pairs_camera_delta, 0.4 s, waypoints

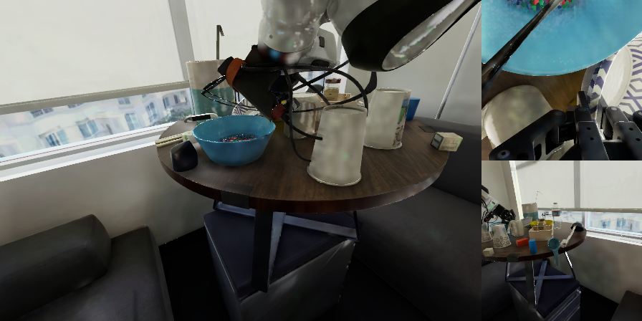R 76 -132 502, 1 31 95, -66 -71 24, 13. Camera 196, -7 -88 -47

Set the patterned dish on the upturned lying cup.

position x=+3 y=-29 z=-15 rotation rx=-7.3 ry=+0.1 rz=+7.5 grip=-13
